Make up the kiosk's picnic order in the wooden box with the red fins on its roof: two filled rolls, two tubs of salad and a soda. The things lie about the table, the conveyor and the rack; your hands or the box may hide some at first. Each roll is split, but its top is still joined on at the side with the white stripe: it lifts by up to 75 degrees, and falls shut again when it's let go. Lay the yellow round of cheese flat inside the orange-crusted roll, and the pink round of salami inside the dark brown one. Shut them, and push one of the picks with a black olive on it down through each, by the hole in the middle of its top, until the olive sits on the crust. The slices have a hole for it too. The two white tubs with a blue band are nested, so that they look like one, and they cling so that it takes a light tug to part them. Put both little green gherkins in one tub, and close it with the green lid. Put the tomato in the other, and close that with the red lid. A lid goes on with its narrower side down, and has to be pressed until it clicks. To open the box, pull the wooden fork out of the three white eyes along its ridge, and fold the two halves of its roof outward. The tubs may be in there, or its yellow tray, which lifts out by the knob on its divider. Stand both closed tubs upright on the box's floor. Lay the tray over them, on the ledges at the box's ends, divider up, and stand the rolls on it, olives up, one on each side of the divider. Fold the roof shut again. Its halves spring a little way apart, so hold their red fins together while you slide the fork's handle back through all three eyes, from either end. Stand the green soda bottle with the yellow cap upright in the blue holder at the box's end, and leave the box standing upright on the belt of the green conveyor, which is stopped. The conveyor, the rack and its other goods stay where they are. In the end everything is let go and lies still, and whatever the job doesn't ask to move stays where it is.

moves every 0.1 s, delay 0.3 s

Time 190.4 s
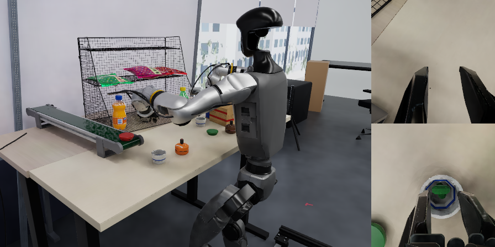C519 R514598574466594507517499599027e569550563 L465590511510571570599500486028e493558448

R505478518505524516500
R507477520508523519500
R506473521511521522500
R507468522516518524500
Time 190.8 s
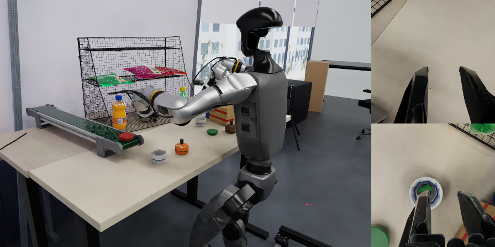C519 R516589579459589520537497593027e575550564 L465590511510571570599500486028e493558448

R509467522519516525500
R509465522522514525500
R511465522523513525500e526524484
R514466519522511523500e524523482
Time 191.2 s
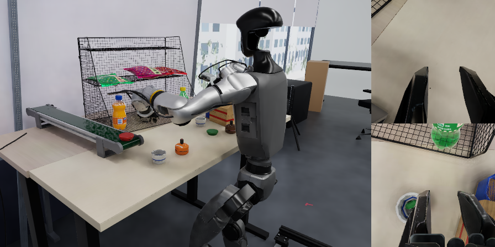C519 R520584585447575540559499581027e585558562 L465590511510571570599500486028e493558448

R518468518521511521500
R526470514518511516500
R531477508512511511500
R537486500503510503500
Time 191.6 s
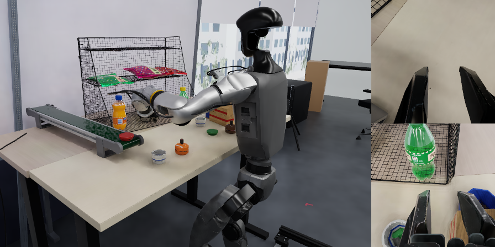C519 R525576591439549562571499571027e595566556 L465590511510571570599500486028e493558448

R540496494494509496500
R535503490490506493500
R530505489490504492500
R517503493494502495500
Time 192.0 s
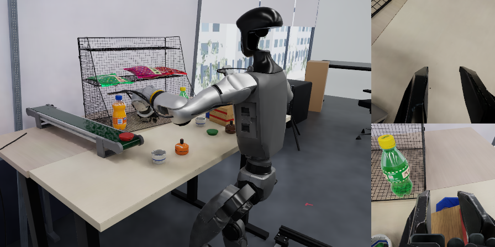C519 R536571594444537574580500560027e604568550 L465590511510571570599500486028e493558448

R508502496497501497500
R502502499
R502502500
R502502500
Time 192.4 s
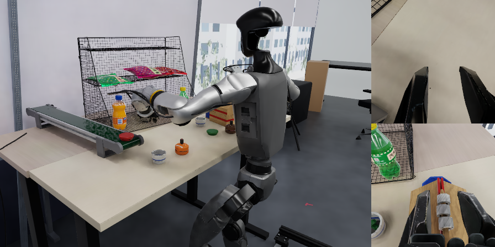C519 R545572591451547573583500556027e609564549 L465590511510571570599500486028e493558448

R502502500
R502502500
R501502500
hold
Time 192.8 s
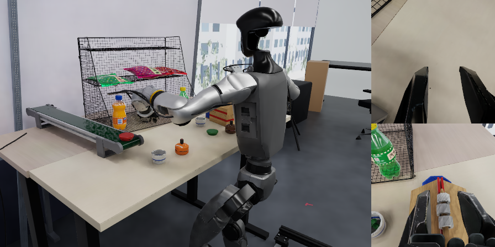C519 R546572591451548573583500556027e609564549 L465590511510571570599500486028e493558448

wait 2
R498506502500498500508
R497512504499497500508
R497514506500497500505
R498513506500497500500
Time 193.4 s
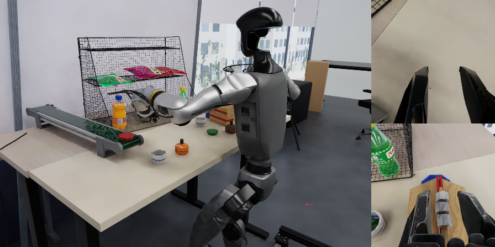C519 R546572591451548572583500556028e610564548 L465590511510571570599500486028e493558448

R499508504
R500503503
hold
hold
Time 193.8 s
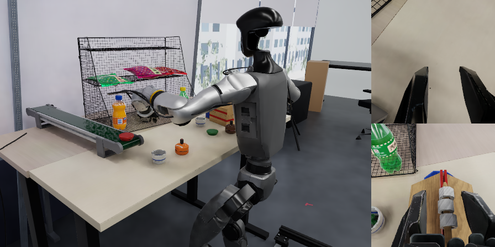C519 R545577592448549570580501560034e610566547 L465590511510571570599500486028e493558448

hold
hold
R500499500501501500466
R500500500500500500466
R499499500500500500480
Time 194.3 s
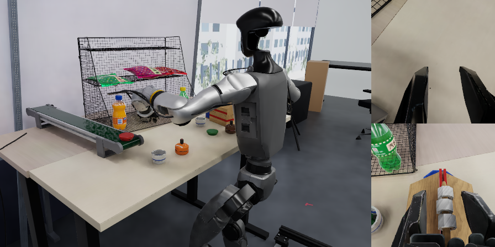C519 R545577592448549569580501560034e610566547 L465590511510571570599500486028e493558448

R499499500500500500487
R499499500500500500487
R499499500500500500487
R499489498500497500490
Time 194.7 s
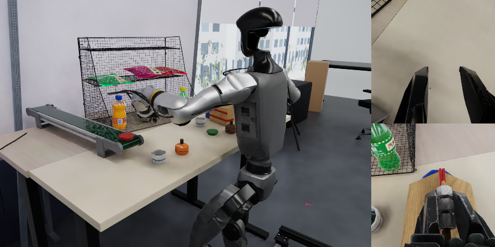C519 R545577593448550570580500560014e610566547 L465590511510571570599500486028e493558448

R498480498500495501490
R494473493500487501490
R490471488500481502490
R486473482500475501490
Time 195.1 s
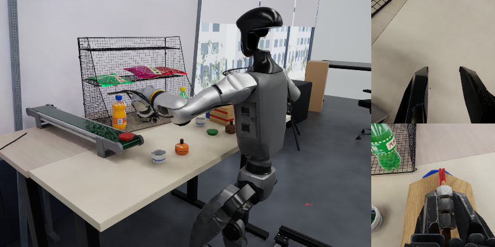C519 R545576592448550569579499561014e610565548 L465590511510571570599500486028e493558448

R484475479500473502490
R481480474500472501490
R479483470500473502490
R477487466501474501490
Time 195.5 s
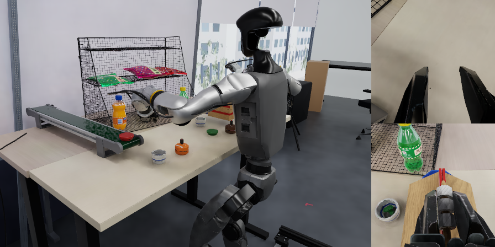C519 R541568587432551554562499579014e611558550 L465590511510571570599500486028e493558448

R475491461500473502490
R472495457501472501490
R470497455500471501490
R466497454500472501490
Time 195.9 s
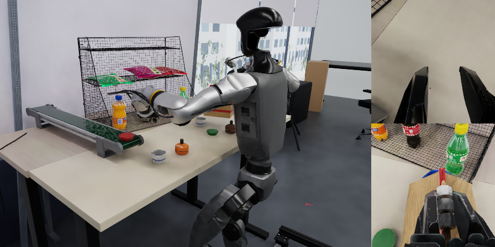C519 R533563575418550526531501595014e609555553 L465590511510571570599500486028e493558448

R465499453499472501490
R464503452498473501490
R464507452498474500490
R463509454498474499490
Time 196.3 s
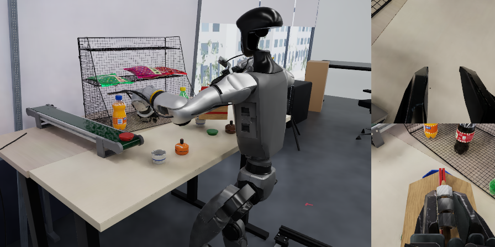C519 R522561558414550496495499600014e603551557 L465590511510571570599500486028e493558448

R465511455499474498490
R473515463500478497490
R479515469500481498490
R489517478501483500490
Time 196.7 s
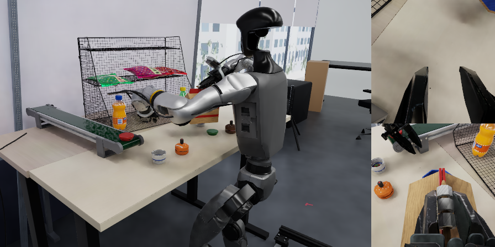C519 R509561539419548466461499592014e589551562 L465590511510571570599500486028e493558448

R497518482501484502490
R502521490501489503490
R502523492500492503490
R500516494500495503490
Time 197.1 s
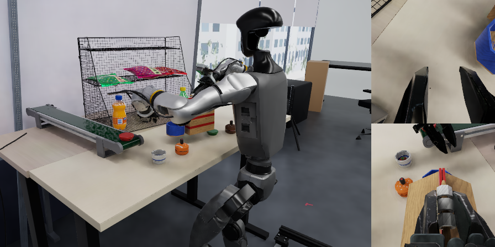C519 R504568528432551447440503580014e578555563 L465590511510571570599500486028e493558448

R497510496501497504490
R496502498500498504490
R497500499
hold
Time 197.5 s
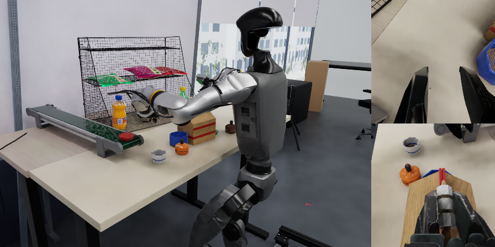C519 R505577526436551442434503575014e579559562 L465590511510571570599500486028e493558448

hold
hold
hold
hold
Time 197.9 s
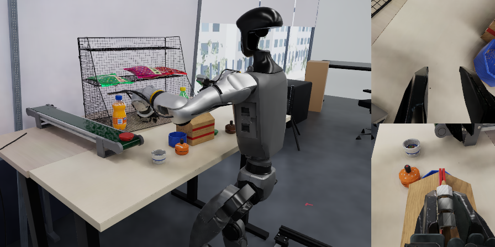C519 R505578526436549441433501574014e579560562 L465590511510571570599500486028e493558448

hold
R500499499500500500533
R500499499500500500533
R500499500500500500526
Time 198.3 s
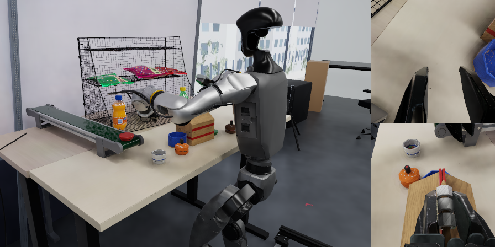C519 R505578526436549441433501574014e579560562 L465590511510571570599500486028e493558448

R501500500501500500507
hold
hold
hold
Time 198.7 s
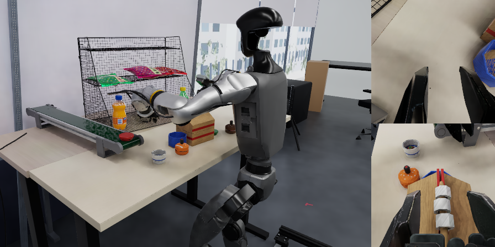C519 R504578526436549441433501574046e579560562 L465590511510571570599500486028e493558448

R500490502
R501480502
R511476510498500501500
R522479516497500502500
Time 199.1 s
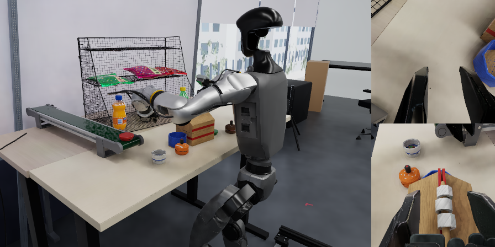C519 R505577526436550442433500574046e580559562 L465590511510571570599500486028e493558448

R531481523496499504500
R534478524495498506500
R530479523495498507500
R524479521496499508500
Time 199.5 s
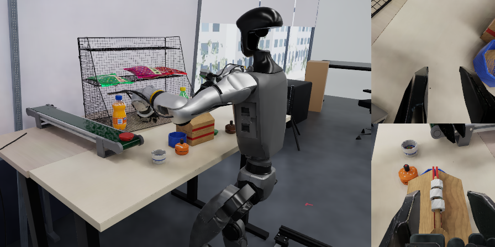C519 R511571533434549443434501575046e587555562 L465590511510571570599500486028e493558448

R515494513498499506500
R508507508499499504500
R502508503
R501505503
